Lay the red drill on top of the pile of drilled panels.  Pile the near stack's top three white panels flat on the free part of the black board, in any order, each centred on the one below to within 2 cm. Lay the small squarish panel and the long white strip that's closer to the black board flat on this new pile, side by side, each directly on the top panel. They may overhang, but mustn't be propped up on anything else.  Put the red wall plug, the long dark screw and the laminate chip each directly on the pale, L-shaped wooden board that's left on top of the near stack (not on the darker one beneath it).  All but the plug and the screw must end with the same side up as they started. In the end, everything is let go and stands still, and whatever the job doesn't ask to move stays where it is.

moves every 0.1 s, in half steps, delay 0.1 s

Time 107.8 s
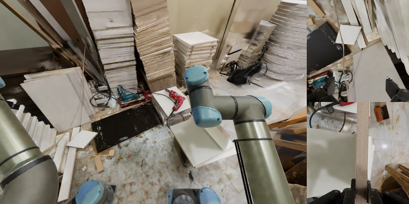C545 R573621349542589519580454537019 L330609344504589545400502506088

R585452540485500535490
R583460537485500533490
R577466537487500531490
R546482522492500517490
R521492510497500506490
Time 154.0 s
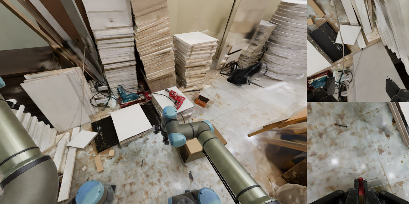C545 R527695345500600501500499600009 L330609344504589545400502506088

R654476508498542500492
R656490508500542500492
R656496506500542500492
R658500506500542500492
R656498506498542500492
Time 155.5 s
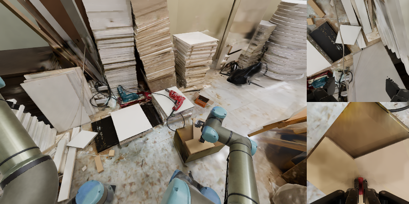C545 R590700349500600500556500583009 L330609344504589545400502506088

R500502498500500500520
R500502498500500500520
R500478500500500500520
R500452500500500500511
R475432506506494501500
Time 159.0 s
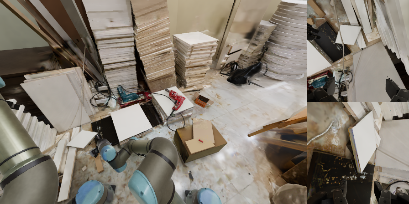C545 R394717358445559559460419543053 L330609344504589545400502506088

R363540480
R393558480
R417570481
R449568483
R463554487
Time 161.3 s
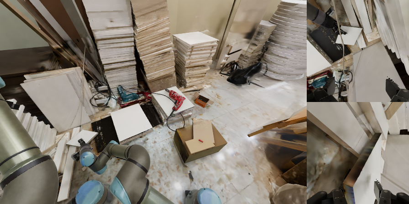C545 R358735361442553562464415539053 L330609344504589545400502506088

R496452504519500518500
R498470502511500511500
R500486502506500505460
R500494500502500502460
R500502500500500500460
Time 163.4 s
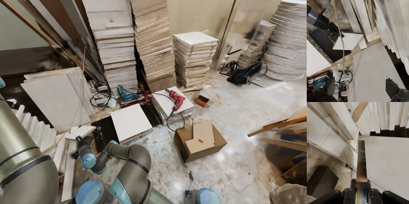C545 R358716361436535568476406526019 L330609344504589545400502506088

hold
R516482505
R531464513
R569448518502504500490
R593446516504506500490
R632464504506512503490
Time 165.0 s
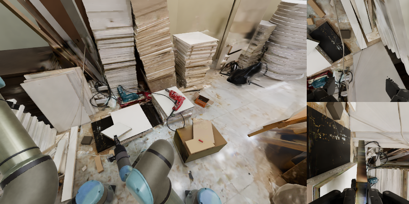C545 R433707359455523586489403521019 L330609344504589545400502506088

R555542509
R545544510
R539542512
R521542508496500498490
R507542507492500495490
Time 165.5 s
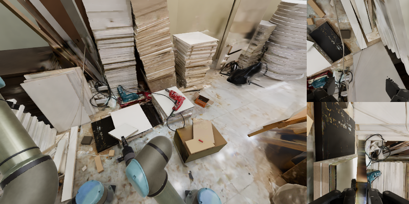C545 R444715361456523587490403520019 L330609344504589545400502506088

R497542506489500493514
R497542506489500493511
R497546506489500493523
R498540504490500495518
R500526504494500497511
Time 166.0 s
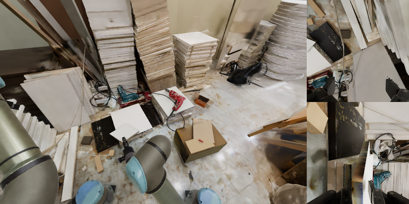C545 R444724363457531585486405527036 L330609344504589545400502506088

R500514502
R502508500
R500506500
R502506500
R500506500
R500506500
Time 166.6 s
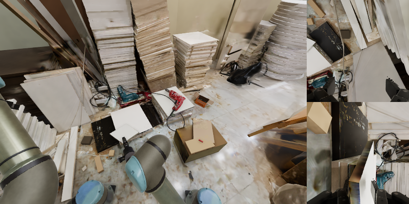C545 R444726363457532584486405529042 L330609344504589545400502506088

hold
hold
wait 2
R504494478
R510488459
R511474439494500497500
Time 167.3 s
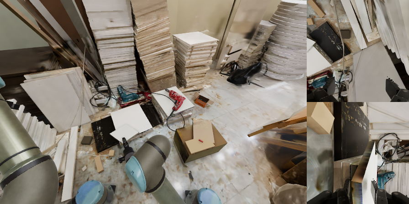C545 R444726361457533584485405529042 L330609344504589545400502506088

R510466435490500495500
R495450423471500483500
R483442418456498474500
R444460425443488463500
R415494438441480459500
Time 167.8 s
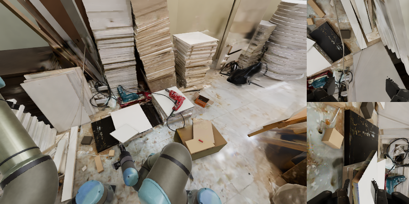C545 R443718344462555574473416547042 L330609344504589545400502506088

R386520450440472454500
R384524452442472453500
R378528453442470453500
R378532451442470453500
R376536451447474459500
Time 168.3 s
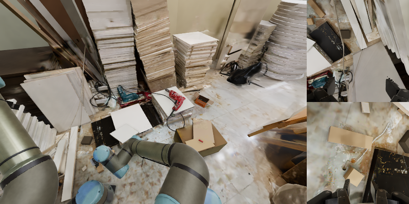C545 R417722332479592532437462568042 L330609344504589545400502506088

R372540446453476464500
R376544447468484473500
R380544447478488482500
R392544450491494491500
R398540453494496495500
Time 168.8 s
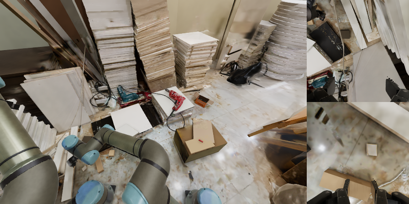C545 R389731321499600502422498563042 L330609344504589545400502506088

R425532463
R444524473
R473512486
R489506493
hold
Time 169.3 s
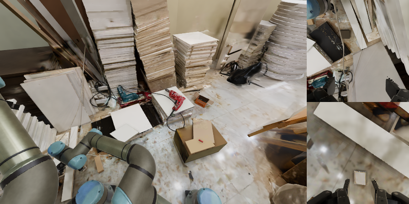C545 R375737314501600500421500562042 L330609344504589545400502506088

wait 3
R500520502500502502500
R500542504
R500550504
R500544502500502498500
R500534502
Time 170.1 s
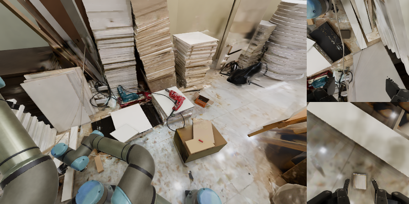C545 R375743314500600500422500563042 L330609344504589545400502506088

R502530502
R500516500
R502510500
R500504500500500500460
R500504500500500500460
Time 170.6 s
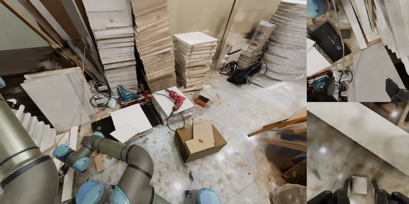C545 R375747315500600500422500563042 L330609344504589545400502506088

R502504500500500500460
R504506498500500498473
R504502498500500498475
R502500498500500500475
R502500498500500500475
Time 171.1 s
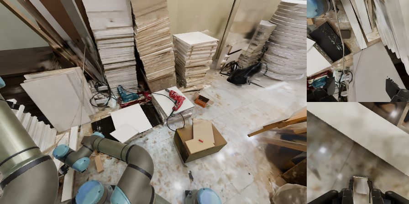C545 R375747315500600501422500563026 L330609344504589545400502506088

hold
hold
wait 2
R502484500
R502468500
R500444500
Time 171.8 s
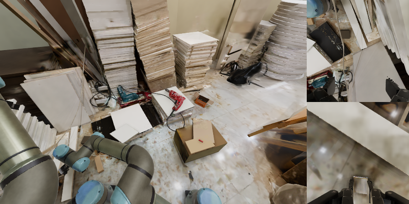C545 R375746314500600501422500563026 L330609344504589545400502506088

R498430502
R498436502
R498450502
R498474502
R498486502
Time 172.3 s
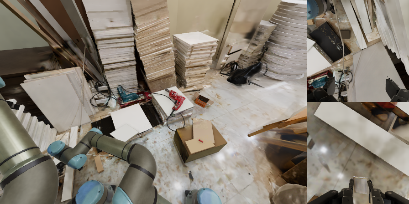C545 R375734314500600500422500563026 L330609344504589545400502506088

R498496502
R498496500
R500496500
hold
hold
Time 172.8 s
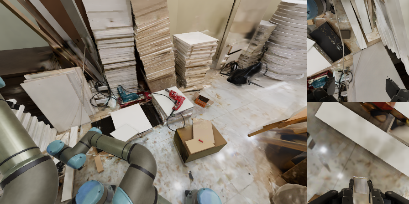C545 R375733314500600501422500563026 L330609344504589545400502506088

hold
hold
R520490506500504500490
R539480513500508500490
R574460527500516500490
R595448535500522500490
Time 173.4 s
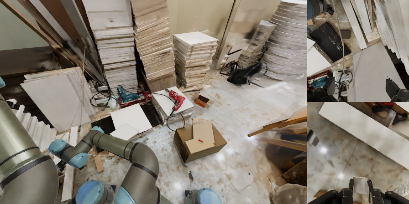C545 R380731316500600501425500566026 L330609344504589545400502506088

R619438543500526500490
R626436545500528500490
R634438548500528500490 L515512511496498502500
R636440546500530502490 L530526525492494501500
R644444547500530502490 L558548547486488503500
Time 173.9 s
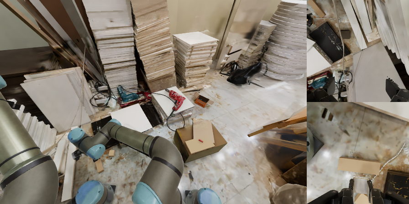C545 R408717325501600500440500580026 L332611345503590544400501505088

R650446547500532502490 L575562561482486504500
R656452550500532500490 L596578577477482506500
R656456550500532500490 L603584583475480508500
R656460550500530500490 L609588588475478508500
R656460548500530500490 L609588588473480508500
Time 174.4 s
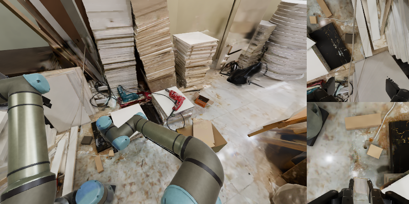C545 R443706336500600500462500592026 L351627360495596529400497492088

R656460548500530500490 L609588586473480508500
R658460548500532500490 L609590586473480508500
R658460550500532500490 L604602577475480508500
R658460548500532500490 L598614569477480506500
R658460548500530500490 L580632545481484506500
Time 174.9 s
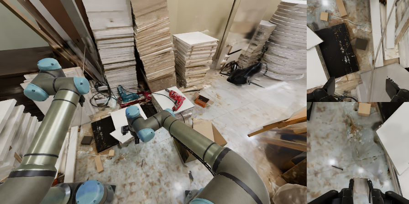C545 R479697348500600501486500599026 L376648380486599507403488478088

R658460548500530500490 L566640528487486507500
R658464548500532500490 L540648498493490509500
R658468548498532500490 L526650482497494508500
R662476551498532500490 L507650463503498508500
R662480551500530500490 L500648456505498507500
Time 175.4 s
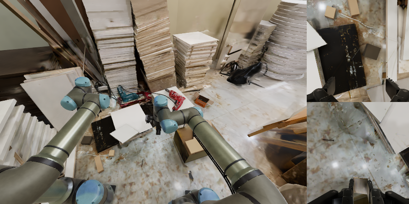C545 R516688359500600500511500599026 L387681382480598498407480470088

R662490551500532500490 L485638440507498507500
R660496550500532500490 L476632432507500507500
R660506552500532500490 L463606420507502507500
R660510554500530500490 L455588418507502507500
R662514555500532500490 L444562411507502507492
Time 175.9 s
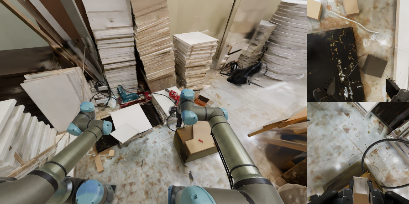C545 R553687371500600500535500594026 L382711367475597504408477469088

R662514555500532500490 L438552408507502507492
R660516554500530500490 L432540404507502507489
R658516554500530500490 L430538403507502507500
R629522544500524500490 L433536400505502507493
R599526533500520500490 L437536400504500504500
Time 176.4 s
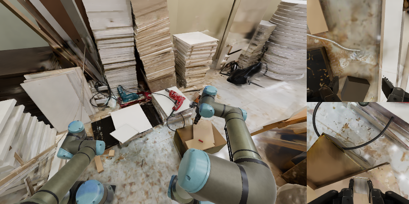C545 R589690383501600500557499582026 L368722345470595510409474469076

R558538521500510502490 L449536393498498500495
R539542515500508502490 L460538388492498497500
R513546507 L476536381483496492500
R508546503 L487538378477494490500
R502530500 L495534381473492488500
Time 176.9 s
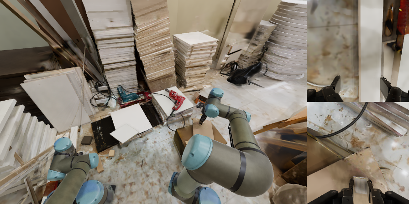C545 R600698387500600500563500578026 L358730320471596504409474469071

R502514500 L498534385473492488500
L500526410479494490500
L500520432485494493500
L501510468492498495500
L501504486
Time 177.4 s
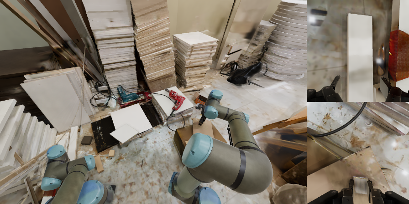C545 R601701387500600500563500578026 L358736299479597486408476469071

hold
hold
hold
R500500500500500500518 L494514499
R498500502500500500518 L488528497
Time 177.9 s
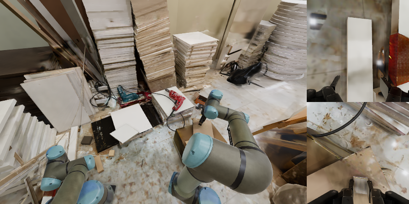C545 R601701387500600500563500578026 L358737298480597485408476469071

R498478502500500500518 L489538493
R500456500500500500513 L493534493
R479440490500504498500 L495530493
R458440478500510498500 L495528493
R413464458500518500500 L508518499502500496500
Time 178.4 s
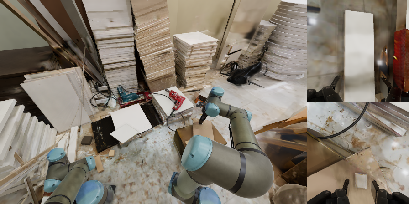C545 R598694386500600500564500577043 L356744298480597486408476469071

R387486442500526500500 L524510504505500490500
R364504432500528500500 L535504511505500486494
R364504432500530500500 L535504509503500486494
R366506432500528500500 L533504511503500486491
R366506432500530500500 L531502511505500486500
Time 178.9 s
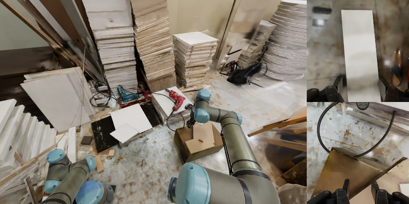C545 R572691373500600500579500562043 L361746299488599488407484468065

R366508432500530500500 L519480510503500492504
R366508432500530500500 L507456507502500498505
R366518430500530500500 L487448531510498505508
R368526430500530500500 L477456552517498510500
R373544433500530500500 L464474587527498516500
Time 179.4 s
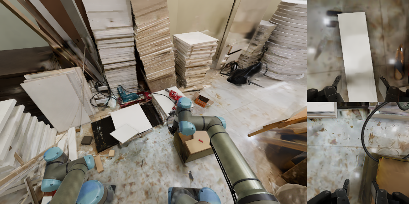C545 R541694357500600500591500541043 L363739303491599493406489467069

R377554433500530500500 L457484605532498521500
R383570435500530500493 L452494614536498521500
R389578436500530500493 L454494608536498521500
R393586438500530500490 L465496583529500517500
R393588436500530500500 L474498562521500514500
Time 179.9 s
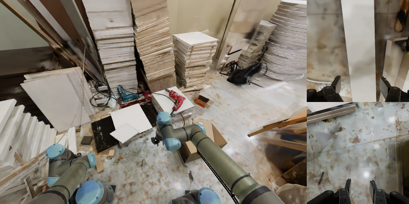C545 R514708342500600500598500518037 L353736327475595519409484462070

R395590436500530500493 L487500529509500507500
R395590436500530500500 L495502512
R407580444500526500494
R414572448498524500500
R439552462500516500500
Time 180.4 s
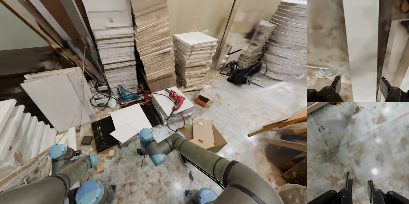C545 R490728329500600500600500495028 L351735333471592525410482461070

R454540472500512500500
R479518488
R493510493
hold
hold
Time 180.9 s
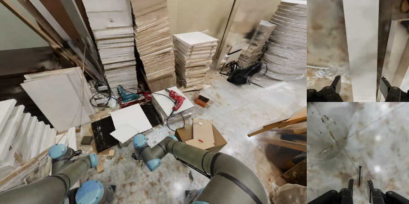C545 R483734324500600500599500488027 L351735333471592525410482461070

R500518500500508500500 L494510497500494500500
R500536500500516500500 L488520495500488498500
R500550500500514498500 L484528497498486498500
R502548500500506498500 L486526501498490500500
R500540498 L489524507
R502532498 L491524507
